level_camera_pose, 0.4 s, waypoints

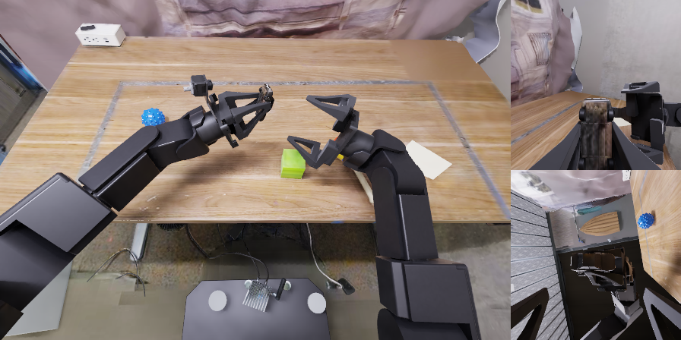R 98 341 309, -91 -14 39, -22 96 -17, 98. L 18 319 338, 90 -26 34, 33 -10 -94, 29. Base. Camera 513, 1 87 50, 100 -2 0
R525585327409486539478596483098 L504580334590474534533490406029 B500500500

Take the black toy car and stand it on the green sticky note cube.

R525585327409487539479596483098 L503580335590474535534491406000
